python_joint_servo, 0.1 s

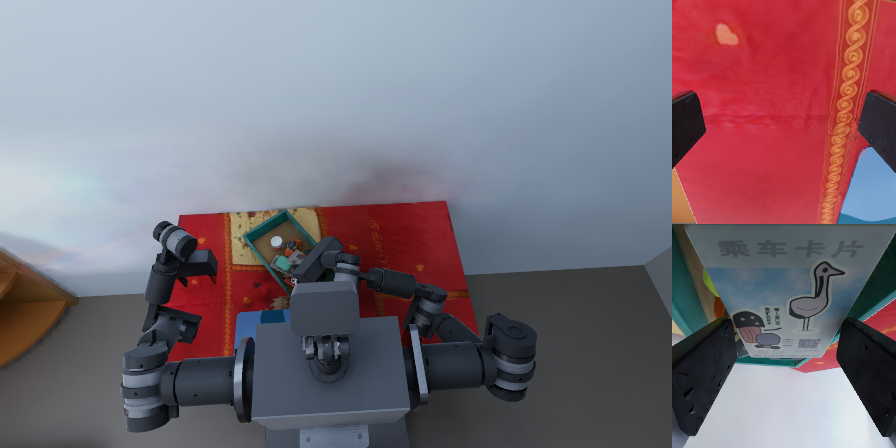R joints 145 -110 22 77 27 -77 30, 415 82 110, 40 49 -77, -77 64 0, 54. L joints -120 -77 111 -114 -32 136 -38, 372 416 91, -2 0 -100, 3 -100 0, 86. Camera -168 -16 1268, 53 -2 -85, -6 -100 -2
right.servo_j([2.530, -1.921, 0.385, 1.350, 0.477, -1.348, 0.531])
right.gripper.move(0.054)
left.servo_j([-2.098, -1.350, 1.937, -1.985, -0.558, 2.373, -0.670])
left.gripper.move(0.086)

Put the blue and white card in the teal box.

right.servo_j([2.561, -2.009, 0.301, 1.151, 0.493, -1.200, 0.573])
right.gripper.move(0.013)
